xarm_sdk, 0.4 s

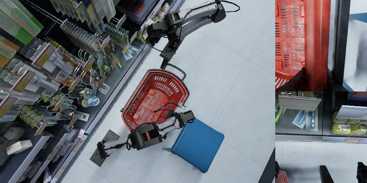R 144 -341 521, 49 -6 -87, 1 -100 7, 94. L -260 -9 348, 4 -24 -97, -100 -2 -4, 24. Camera -89 173 1488, 11 -16 -98, -84 -55 0
right.set_servo_cartesian([143.8, -340.6, 520.8, 175.3, -29.5, 2.9])
right.set_gripper_position(850)
left.set_servo_cartesian([-260.1, -8.9, 347.6, -177.9, -13.9, -89.1])
left.set_gripper_position(218)

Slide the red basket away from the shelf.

right.set_servo_cartesian([170.0, -287.4, 451.2, 178.5, -38.7, -10.0])
right.set_gripper_position(838)
left.set_servo_cartesian([-308.6, -3.1, 344.8, -178.9, -12.6, -88.0])
left.set_gripper_position(0)
